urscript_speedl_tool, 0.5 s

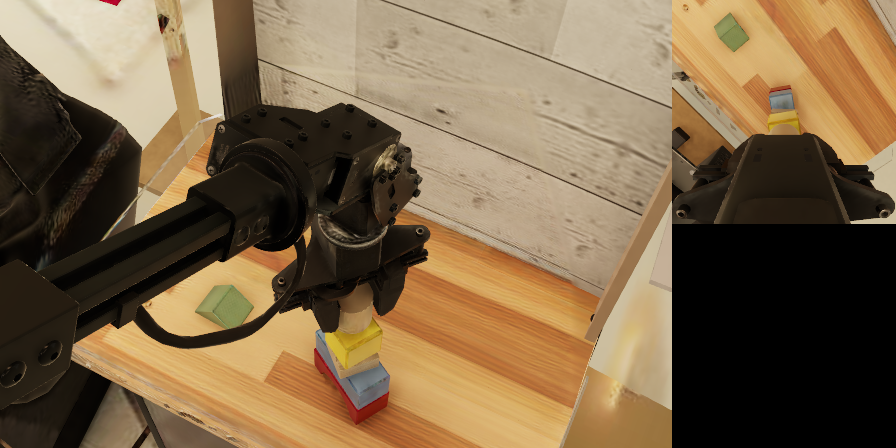R 10 502 279, 0 100 2, 92 0 38, 27. Camera 636, 0 83 56, 100 0 0

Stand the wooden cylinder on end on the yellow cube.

speedl(in_tool([-0.001, 0.001, 0.017, 0.00, 0.00, 0.00]), a=5)
rq_move(172)
